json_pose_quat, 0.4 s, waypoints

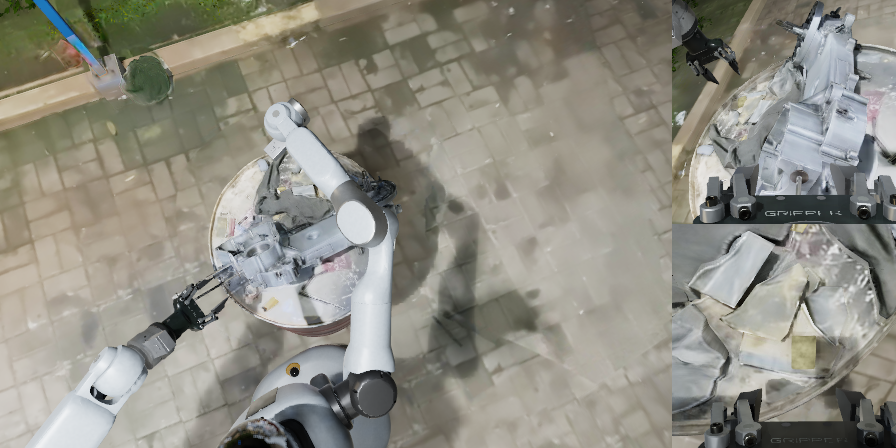R 650 -430 100, 6 -24 -97, 98 21 1, 59. L 375 -22 278, 31 -74 -59, -92 -9 -37, 59. Camera 105 -193 1386, 23 -14 -96, -50 -86 0
{"right": {"position": [0.650, -0.430, 0.100], "rotation": [0.099, 0.623, 0.772, -0.076], "gripper": 0.059}, "left": {"position": [0.375, -0.022, 0.278], "rotation": [0.153, 0.603, -0.658, 0.425], "gripper": 0.059}}

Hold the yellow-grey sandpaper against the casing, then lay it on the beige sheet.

{"done": true}
